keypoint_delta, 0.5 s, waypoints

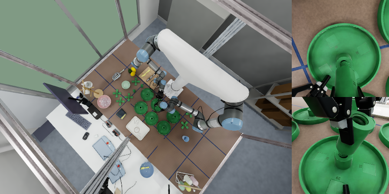R 195 1483 215, -17 67 -72, -97 0 23, 0. L 169 1394 160, -13 97 20, -85 0 -53, 42. Camera 1503, 0 98 17, 100 0 0

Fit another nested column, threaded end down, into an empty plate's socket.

R501500499495500501504500499 L508509489521494540452494497
